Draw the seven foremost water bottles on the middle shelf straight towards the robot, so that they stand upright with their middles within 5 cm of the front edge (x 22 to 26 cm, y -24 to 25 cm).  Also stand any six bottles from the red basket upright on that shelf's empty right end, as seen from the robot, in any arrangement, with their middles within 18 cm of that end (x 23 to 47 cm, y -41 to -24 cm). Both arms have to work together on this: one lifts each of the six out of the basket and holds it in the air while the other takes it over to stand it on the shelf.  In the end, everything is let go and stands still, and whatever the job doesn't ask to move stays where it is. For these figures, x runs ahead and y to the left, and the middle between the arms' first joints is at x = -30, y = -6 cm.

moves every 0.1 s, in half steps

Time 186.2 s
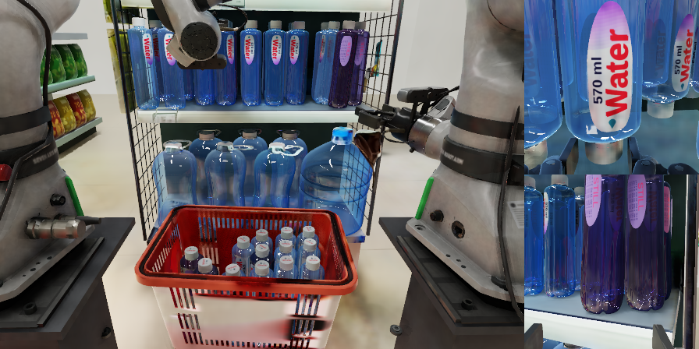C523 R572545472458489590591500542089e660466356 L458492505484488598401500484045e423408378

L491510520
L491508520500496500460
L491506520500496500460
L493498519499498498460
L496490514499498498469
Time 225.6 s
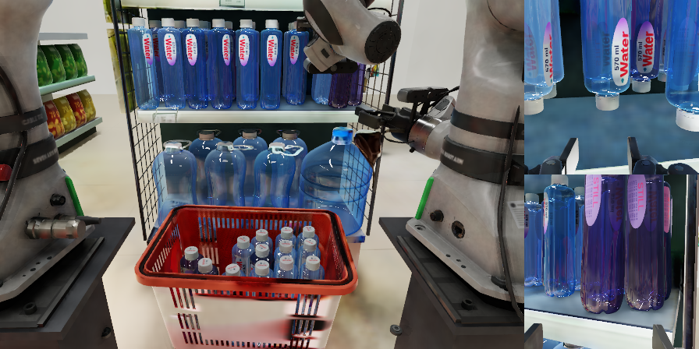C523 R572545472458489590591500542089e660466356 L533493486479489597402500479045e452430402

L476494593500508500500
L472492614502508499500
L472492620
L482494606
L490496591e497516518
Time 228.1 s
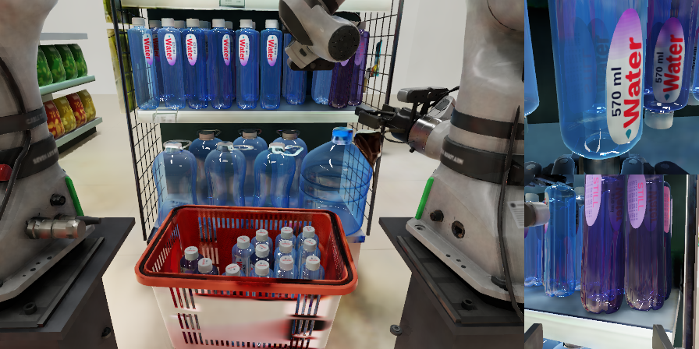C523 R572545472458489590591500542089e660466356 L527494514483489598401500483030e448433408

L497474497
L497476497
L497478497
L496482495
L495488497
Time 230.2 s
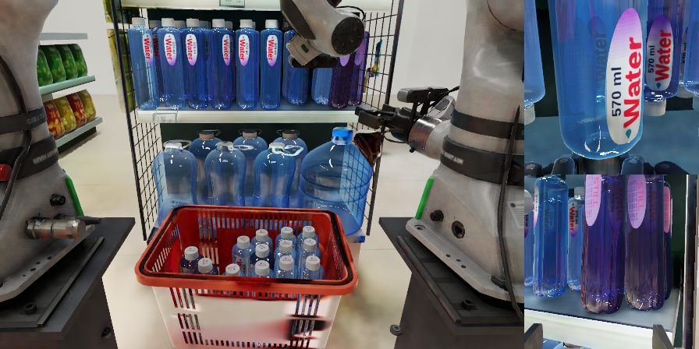C523 R572545472458489590591500542089e660466356 L528492508484491598401499484030e447430405

L497492427507498499490
L494490443507498499490
L492490465506498498490
L490490482506496498490
L492498491506496498490
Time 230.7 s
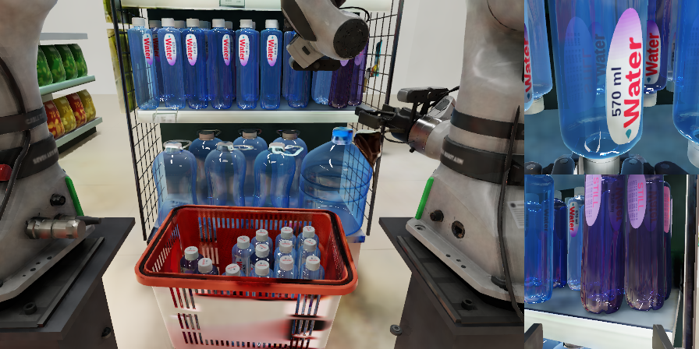C523 R572545472458489590591500542089e660466356 L528493498485490598401499485030e447427402

L495508494504496499490
L496514495504496499490
L497516497504496499490
L499512498506496498490
L500512500504496499490
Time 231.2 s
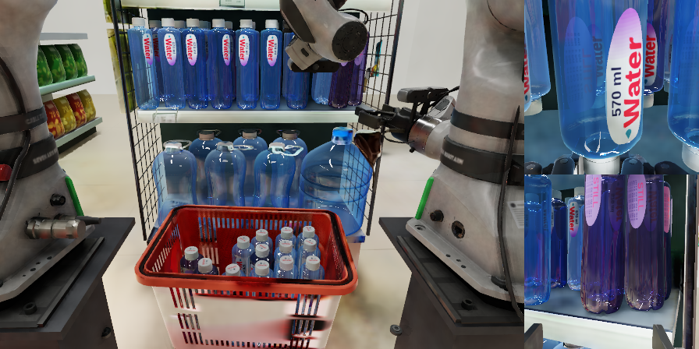C523 R572545472458489590591500542089e660466356 L527494498485490598401499485030e447427402

L500512500504496499515
L500510500504496499515
L502496499504496499515
L504486499502498499508
L509492490
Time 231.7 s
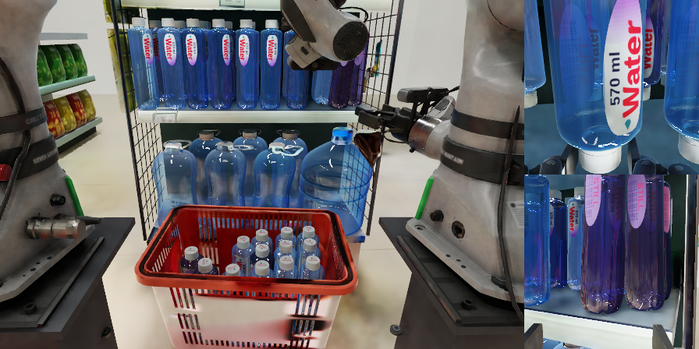C523 R572545472458489590591500542089e660466356 L526491498483487598401500483045e447427401

L510498481e511496485
L514510454e517494480
L516520429
L516522406
L514520395
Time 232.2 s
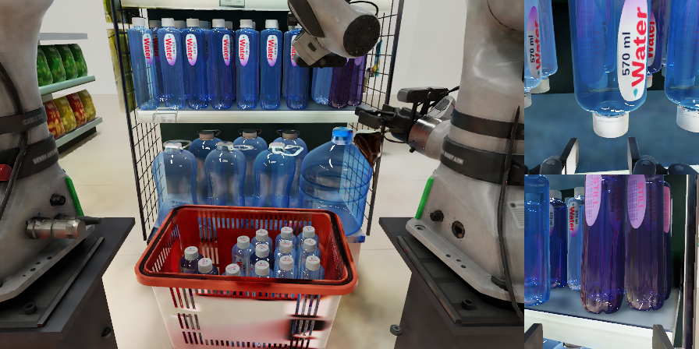C523 R572545472458489590591500542089e660466356 L529489490484487598401500484045e449425398

L511518392
L510514393
L505516415497498500540
L500518438497498500540
L495518465497498500540
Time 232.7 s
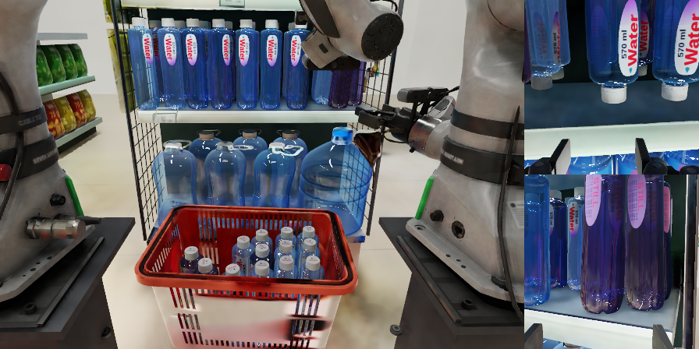C523 R572545472458489590591500542089e660466356 L533489472485486598401499484062e452423392

L492520484496496498532
L492520494496496498523
L493520495496496498513
L493520495
L496520495
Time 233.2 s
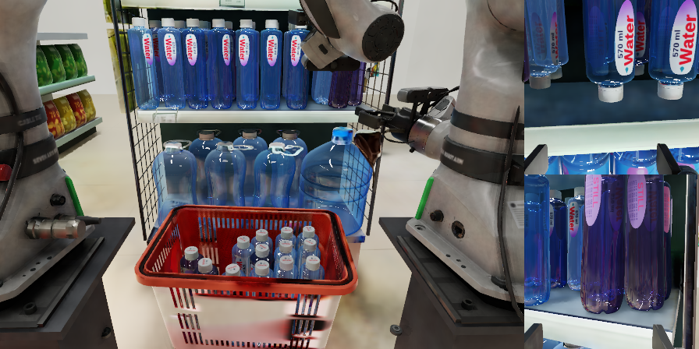C523 R572545472458489590591500542089e660466356 L532489471484487598401500483089e452423392

L496520495
L499516496e506502498
L503514497e506502498
L504510499
L504506502
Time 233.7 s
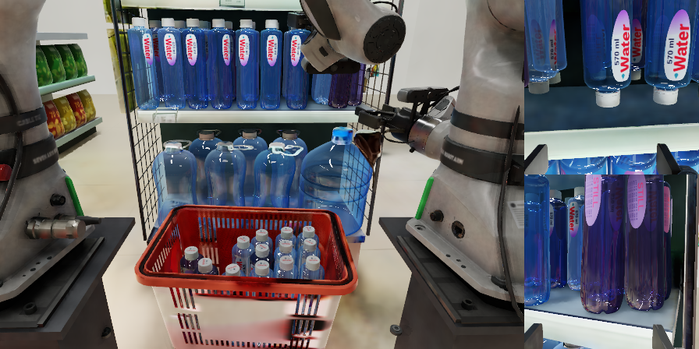C523 R572545472458489590591500542089e660466356 L532491470483488598401500483089e453423392

L502504506
L502502506
L502502506
L504502505
L505500503
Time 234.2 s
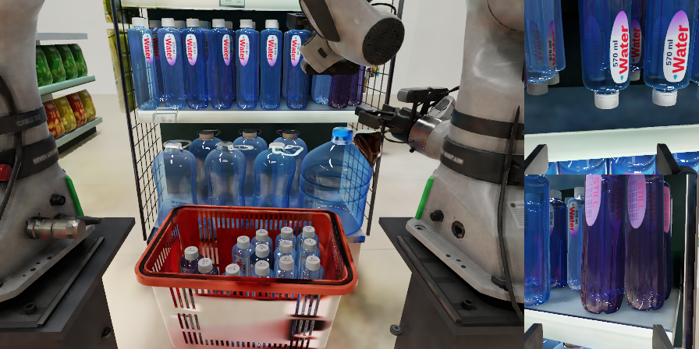C523 R572545472458489590591500542089e660466356 L531491470483487598402500483089e453423392

L505500503
L504500502
hold
hold
hold
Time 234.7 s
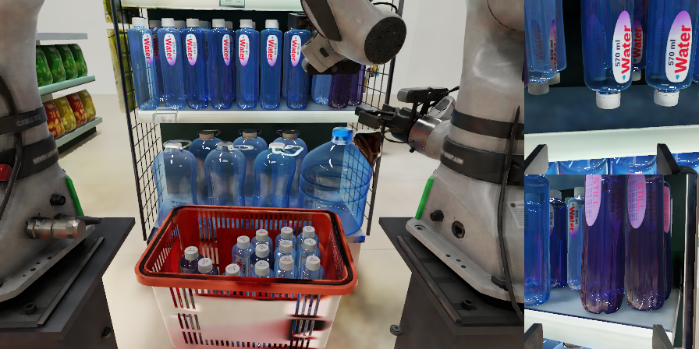C523 R572545472458489590591500542089e660466356 L532491471482488598402500482089e453423392

hold
hold
hold
hold
hold
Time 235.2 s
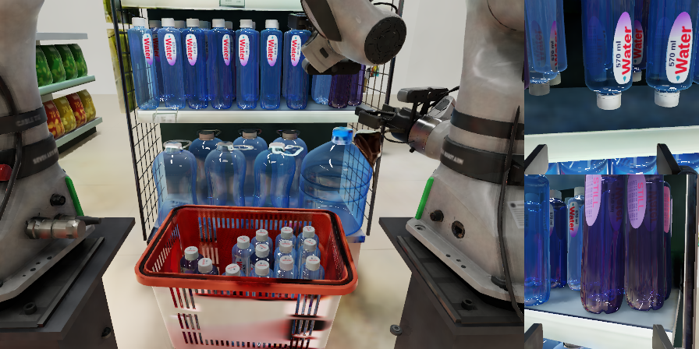C523 R572545472458489590591500542089e660466356 L532491471483488598402500483089e453423392

hold
hold
hold
hold
hold
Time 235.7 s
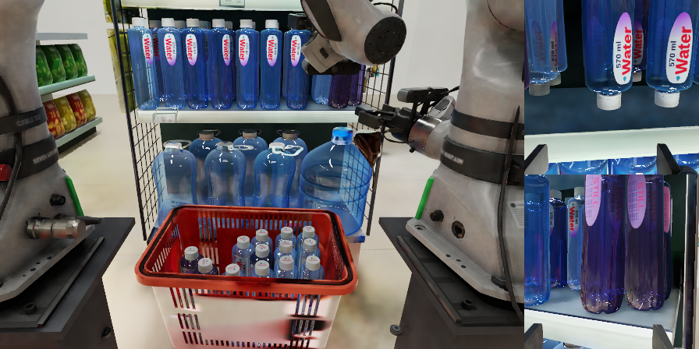C523 R572545472458489590591500542089e660466356 L532491471483488598402500483089e453423392

done
